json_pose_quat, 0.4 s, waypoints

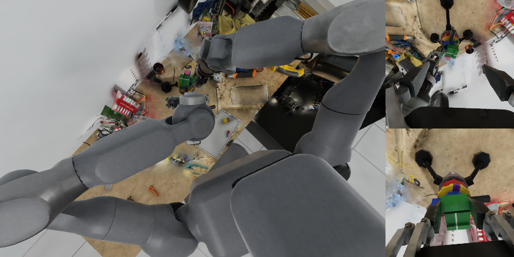R 465 -37 223, 16 21 -96, -86 51 -3, 46. L 366 36 381, 43 -10 -90, 30 95 3, 87. Camera 172 95 1094, 11 -5 -99, -39 -92 0
{"right": {"position": [0.465, -0.037, 0.223], "rotation": [0.123, -0.492, 0.860, 0.054], "gripper": 0.046}, "left": {"position": [0.366, 0.036, 0.381], "rotation": [0.225, 0.149, 0.963, -0.017], "gripper": 0.087}}

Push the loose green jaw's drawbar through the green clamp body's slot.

{"right": {"position": [0.470, -0.029, 0.223], "rotation": [0.122, -0.492, 0.860, 0.055], "gripper": 0.000}, "left": {"rotation": [0.222, 0.152, 0.963, -0.019], "gripper": 0.088}}
